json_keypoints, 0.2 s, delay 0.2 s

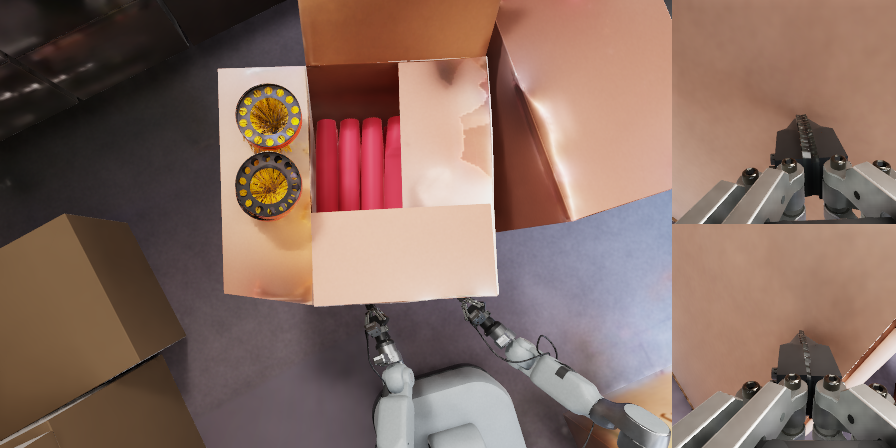R 488 -122 413, 83 42 -37, 54 -78 32, 0. L 546 196 425, 93 9 -37, 25 -88 40, 0. Camera 723 268 1794, 8 -2 -100, -24 -97 0
{"right": {"points": [388.4, -172.0, 457.0, 482.6, -113.7, 409.6, 493.3, -129.4, 416.0]}, "left": {"points": [435.3, 184.9, 469.2, 548.9, 187.0, 429.1, 544.0, 204.6, 421.1]}}

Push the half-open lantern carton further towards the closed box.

{"right": {"points": [381.1, -170.1, 452.3, 474.2, -110.7, 404.4, 485.2, -126.2, 410.7]}, "left": {"points": [426.8, 185.9, 461.6, 539.9, 188.7, 420.3, 534.8, 206.3, 412.4]}}
